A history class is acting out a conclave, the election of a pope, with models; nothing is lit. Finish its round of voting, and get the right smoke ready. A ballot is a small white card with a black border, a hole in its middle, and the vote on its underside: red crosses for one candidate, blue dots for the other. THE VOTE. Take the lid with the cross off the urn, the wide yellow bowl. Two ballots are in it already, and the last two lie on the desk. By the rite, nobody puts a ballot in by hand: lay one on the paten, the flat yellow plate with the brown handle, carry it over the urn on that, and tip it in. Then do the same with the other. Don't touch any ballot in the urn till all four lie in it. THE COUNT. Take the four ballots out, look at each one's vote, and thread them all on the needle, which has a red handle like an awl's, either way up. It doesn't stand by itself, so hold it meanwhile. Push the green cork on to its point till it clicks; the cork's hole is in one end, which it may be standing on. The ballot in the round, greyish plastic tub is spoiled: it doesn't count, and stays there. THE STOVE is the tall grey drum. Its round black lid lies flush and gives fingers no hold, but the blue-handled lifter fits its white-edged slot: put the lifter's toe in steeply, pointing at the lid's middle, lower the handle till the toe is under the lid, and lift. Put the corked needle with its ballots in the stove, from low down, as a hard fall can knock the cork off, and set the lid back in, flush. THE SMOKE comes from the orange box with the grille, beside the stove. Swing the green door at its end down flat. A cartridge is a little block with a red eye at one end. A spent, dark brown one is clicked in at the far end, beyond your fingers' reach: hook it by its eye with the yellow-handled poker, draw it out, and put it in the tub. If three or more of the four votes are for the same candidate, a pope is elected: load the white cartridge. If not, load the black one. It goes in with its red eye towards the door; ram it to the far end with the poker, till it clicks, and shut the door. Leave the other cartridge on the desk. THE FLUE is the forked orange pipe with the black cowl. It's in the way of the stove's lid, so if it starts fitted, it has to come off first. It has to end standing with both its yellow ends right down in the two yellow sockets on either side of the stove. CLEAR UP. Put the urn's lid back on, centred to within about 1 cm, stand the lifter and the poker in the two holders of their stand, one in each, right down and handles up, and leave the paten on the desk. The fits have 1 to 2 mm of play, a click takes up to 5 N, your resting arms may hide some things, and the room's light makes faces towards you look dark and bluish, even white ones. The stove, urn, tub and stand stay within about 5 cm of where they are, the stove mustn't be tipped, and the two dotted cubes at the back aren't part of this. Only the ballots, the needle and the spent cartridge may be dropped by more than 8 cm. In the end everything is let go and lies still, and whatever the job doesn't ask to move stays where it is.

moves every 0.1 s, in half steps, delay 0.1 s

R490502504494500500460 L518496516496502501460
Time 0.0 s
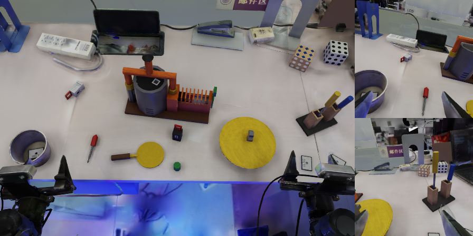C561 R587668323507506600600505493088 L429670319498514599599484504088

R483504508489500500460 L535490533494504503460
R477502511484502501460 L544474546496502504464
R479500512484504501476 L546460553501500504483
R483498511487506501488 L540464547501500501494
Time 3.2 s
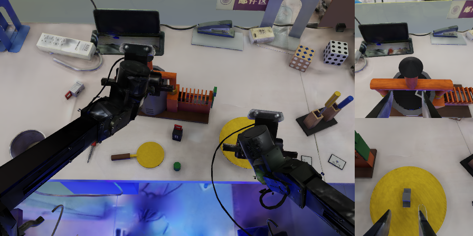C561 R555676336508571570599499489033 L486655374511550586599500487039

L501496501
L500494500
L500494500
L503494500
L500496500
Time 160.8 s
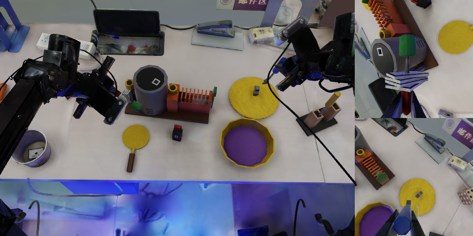C561 R561640368460572557574489566015 L467663362543582538441557443015

R439490503507494499490 L484490512511506523490
R433492506507494499490 L486490514514506526490
R438492504506494500490 L486490514512506524490
R439494506506494500490 L484490515512506524490
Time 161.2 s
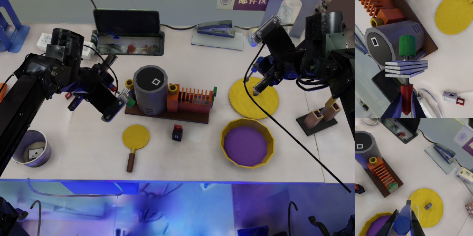C561 R549639367457570557570487570015 L464661365531584544431552449015

R433494509506494497490 L484490518514506526490
R438492507507492499490 L484490515512504524490
R438494507507492499490 L486488517512506524490
R433494509507494499490 L484484521515506527490
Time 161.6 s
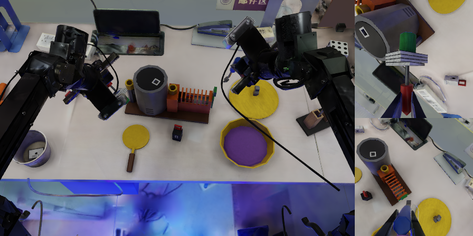C561 R537640367455570556566484573015 L461660368520585549422544455015

R436494509507494499490 L487486518514506523490
R438494507507492502490 L485486520515506524490
R433492509508492500490 L485484522516506526490
R438492507507494499490 L485484522515504524490
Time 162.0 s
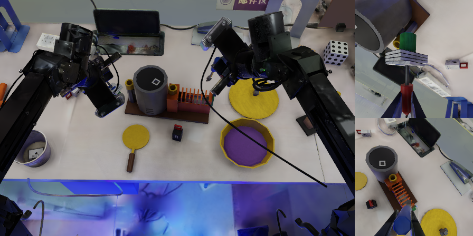C561 R524640368453569555561481577015 L458658371508583555415534461015

R435494507507494499490 L484484521515504524490
R433494509507494499490 L483484522516506526490
R438496507506494500490 L485484520515506524490
R436496506507492502490 L485486520515504524490
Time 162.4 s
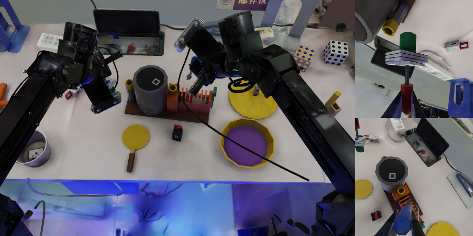C561 R511641368450569553556479580015 L455656375498578562409524466015

R438496507507494502490 L484484521516504526490
R436494506507492502490 L485484520515504524490
R463494505506496500490 L490484513510504516490
R474494508 L490484513511504514490
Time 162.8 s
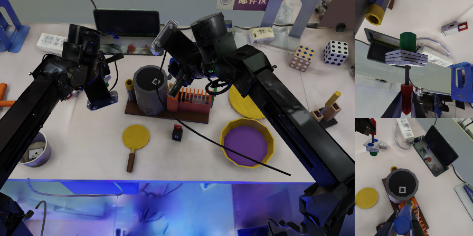C561 R500642368447568552552477582015 L453655378489573568406514470015

R474496508506498500490 L490486513511504517490
R467500504 L488484514512502519490
R472498502 L491482511511502514490
R480494505504498501490 L493484507510502510490
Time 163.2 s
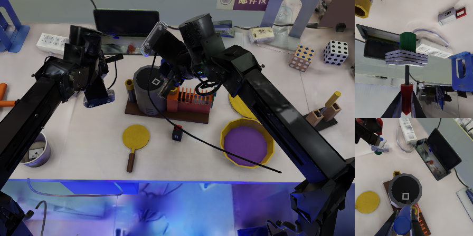C561 R495643368447567552551476583015 L451654380484568571404506472015

R491498505 L494484506508502509490
R494504506 L494484506508500509490
R493508504 L494484506508500509490
R493508504 L494486506508500509490
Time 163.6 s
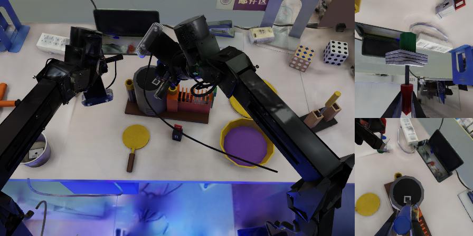C561 R494644369447567552550476583015 L450654381481565573404502473015

R493504504 L494484506507502507490
R497496506 L496484504506500506490
R499490504 L499486501
R500488503 L499488499
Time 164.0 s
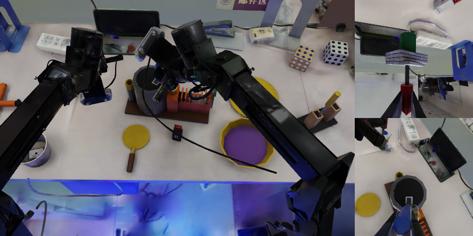C561 R493647369447567551550476583015 L449653382479564574403499474015

R500488503 L500488500
R500488503 L500488500
R500488503 L500490500
R500490503 L499492501
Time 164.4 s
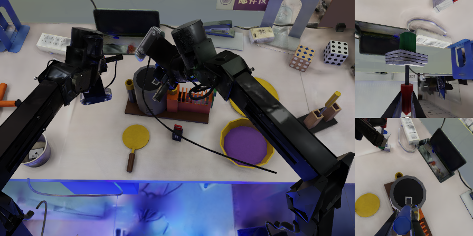C561 R493646369447567552550475583015 L449652382479563575404499474015

R501492501 L499496501
R500496500
hold
hold
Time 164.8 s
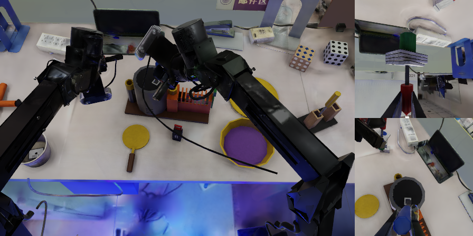C561 R493645369447566553551475583015 L449652382479563575404499474015

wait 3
R501506499
R503510500
R501512501
R501510501501498501490
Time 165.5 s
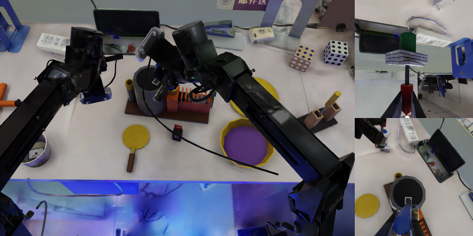C561 R493647369447567552550475583015 L449652382479563575404499474015

R501510501
R500508500
R500506500
R499506499
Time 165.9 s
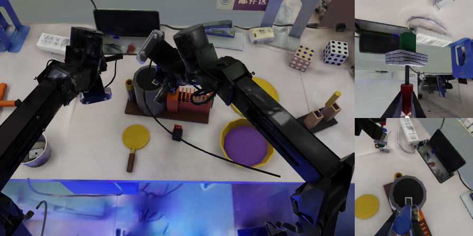C561 R493648369446565553551475582015 L449652382479563575404499474015

R499506496
R497506494
R497508494
R499506496
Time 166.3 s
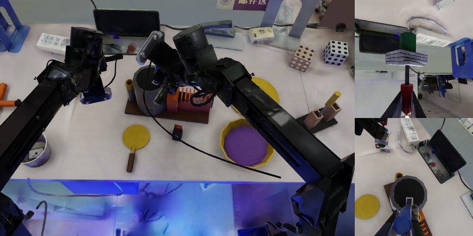C561 R493649368446566553550475583015 L449652382479563575404499474015

R497504494
R497502494
R496502493
R496504493
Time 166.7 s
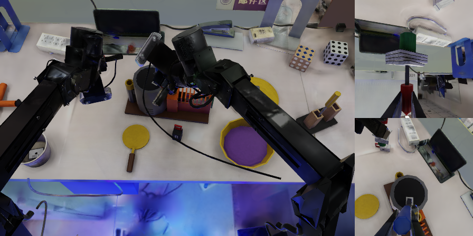C561 R493649368446565553551474582015 L449652382479563575404499474015

R496504493
R496504493
R496504493
R496504493
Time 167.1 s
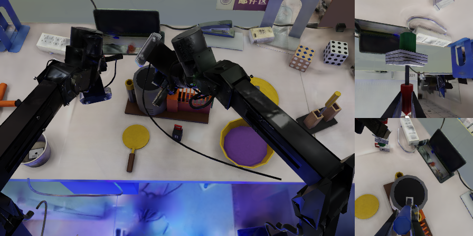C561 R493649368447565554551474582015 L449652382479563575404499474015

R497504497494498500490
R500502500491498503490
R501504504489498505490
R505508511489498505490
R505508511489498505490
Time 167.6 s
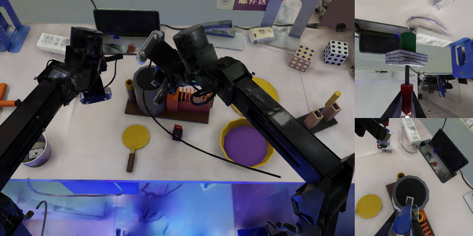C561 R493648368444566550551479584015 L449652382479563575404499474015

R505508511490500504490
R504508513490500504490
R505508514490500504490
R507508513490500504490
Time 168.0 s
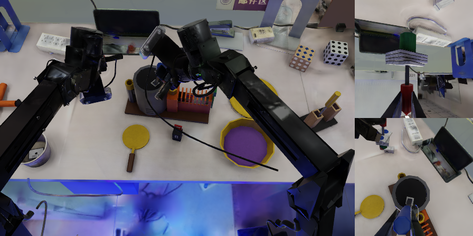C561 R494648370442567546551486585015 L449652382479563575404499474015

R507506513490500504490
R505506511494500503490
R504508507
R503506506
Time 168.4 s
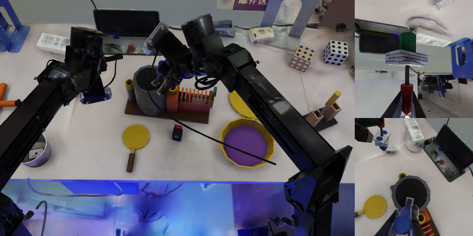C561 R494649371440567544551490585015 L449652382479563575404499474015

R503506506
R503504506
R503506506
R503506506
R504504504
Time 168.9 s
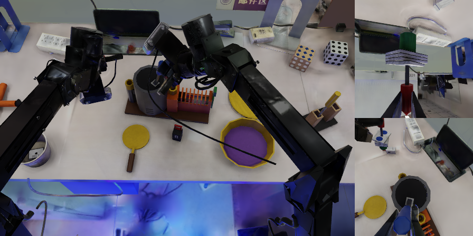C561 R494649371440567543551490585015 L449652382479563575404499474015

R503502503
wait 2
R501502501499504499490
R501502501497506500490
R500502503497508500490
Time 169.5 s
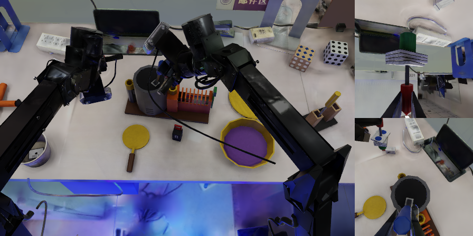C561 R494649372440567544552491585015 L449652382479563575404499474015

R500502503496508501490
R500502503496508501490
R500502500497508503490
R500500500497510503490
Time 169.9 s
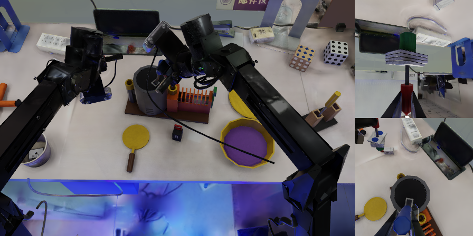C561 R494650372441568545556494583015 L449652382479563575404499474015

R499500501496510501490
R500498500496508501490
R500500500496508501490
R499500501497508503490
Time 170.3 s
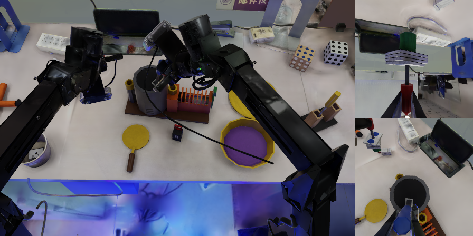C561 R494650373443568546560496580015 L449652382479563575404499474015

R497500500497508503490
R497500500497508503490
R497502500499508501490
R496502501499508501490
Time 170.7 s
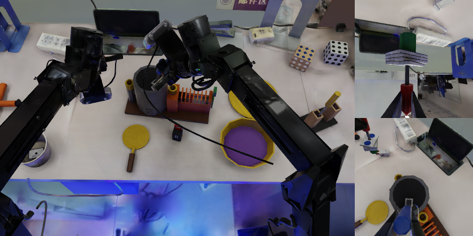C561 R494650373445568548564498577015 L449652382479563575404499474015

R496500501497508503490
R497502500
R497504500501502504490
R501506496508500509490
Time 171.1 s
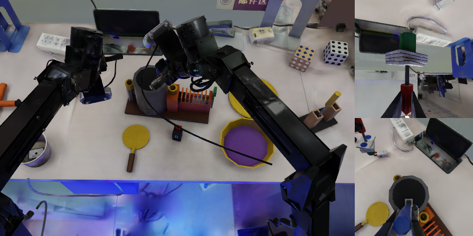C561 R494652373446569549566499575015 L449652382479563575404499474015

R506500492514500514490
R509488489519500520490
R510490487519500523490
R510494487519498523490
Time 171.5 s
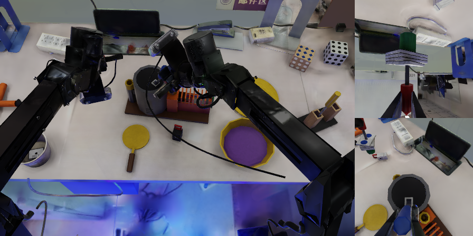C561 R496654371440559555567498574015 L449652382479563575404499474015

R512496489519498523490
R510498487519498523490
R510498487519500523490
R512500489518500522490
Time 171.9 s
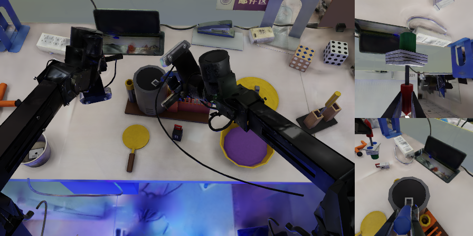C561 R499655369433544560567498575015 L449652382479563575404499474015

R512502489518500522490
R510504487518500522490
R510504487519500520490
R510506487519500520490
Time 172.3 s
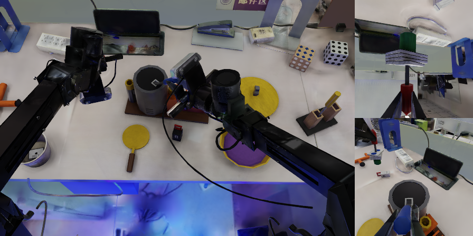C561 R501657367429528565567498574015 L449652382479563575404499474015

R510508487518498522490
R512508489518498522490
R510510490518498522490
R509512489518500522490
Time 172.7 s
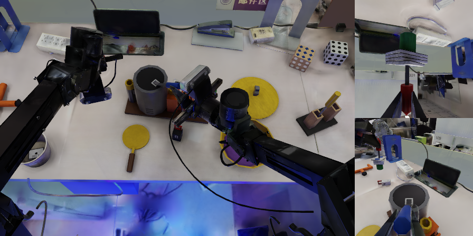C561 R503659365426511567567498574015 L449652382479563575404499474015

R509512489518500522490
R509512489518500522490
R507512490517498520490
R507512490515498519490
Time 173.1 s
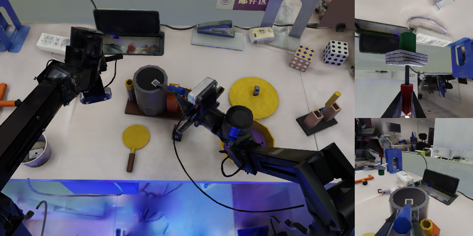C561 R505662363426494567567498574015 L449652382479563575404499474015

R507512490515498516490
R506506492510500510490
R503500494504500504490
R500490497
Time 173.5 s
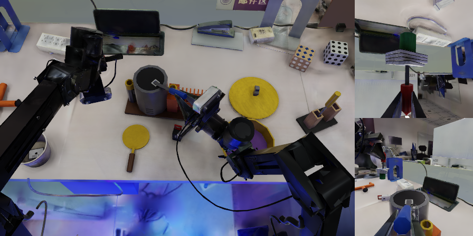C561 R506663362426485566567498574015 L449652382479563575404499474015

R500482497
R500470497
R500458497
R500452497
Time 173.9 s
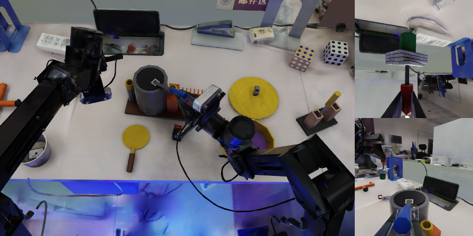C561 R506661362426487566567498574015 L449652382479563575404499474015

R500452497
R500468497
R500480497
R499488499
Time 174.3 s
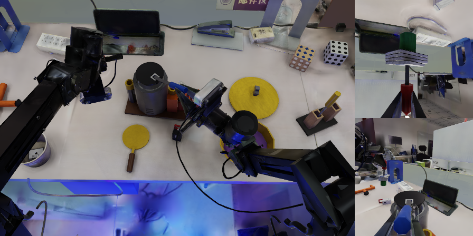C561 R506656362426487566567498574015 L449652382479563575404499474015

R500486497
R500484497
R500484497
R500488497
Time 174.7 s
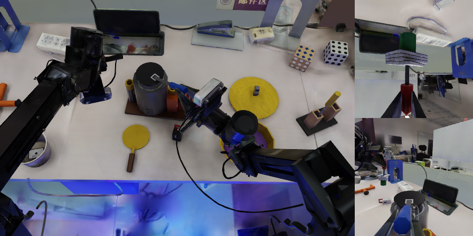C561 R506656362426487566567498574015 L449652382479563575404499474015

R499490499
R500492500
R500496500
hold
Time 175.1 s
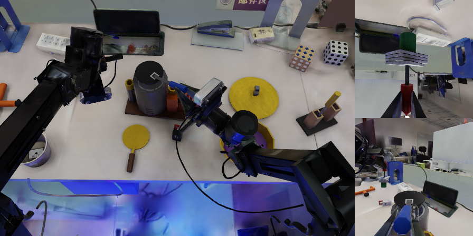C561 R506655362427485566567498574015 L449652382479563575404499474015

hold
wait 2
R511500506500502500490 L521488499500504500490
R522500515500506500490 L542474498500510500490
R534500520500508500490 L564472497500514500490
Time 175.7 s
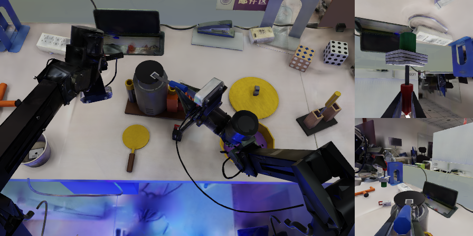C561 R507654363427485567568498573015 L453648382481561577403500476015

R538502522500510500490 L571486496496514501490
R532502519499508501490 L564494497494512503490
R535502519499508501490 L562504496494512503490
R539504523500510500490 L567512497496512501490
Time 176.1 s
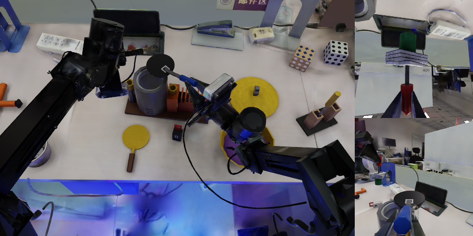C561 R514654367432484571572499569015 L466644382489561578401500486015

R538504522500510500490 L565516498496512501490
R532504519499508499490 L561524497496512501490
R525506515499506499490 L551528498497510500490
R522506512 L542528501499508501490
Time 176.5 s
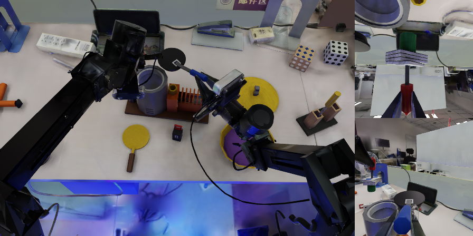C561 R520654371436484575576498564015 L478646381495562578400500494015

R518506510499504499490 L537526501499506501490
R513506507 L528524501499506501490
R510506507 L521522502
R510506507499502499490 L517520503
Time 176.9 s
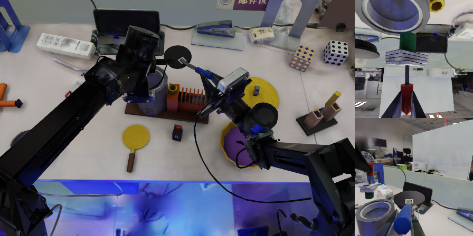C561 R523654372438484577578498563015 L484649381498562579400500498015

R507506504 L513520502497502500490
R507506504 L513518502
R508506506499502499490 L514518500499504501490
R506506506 L517520500
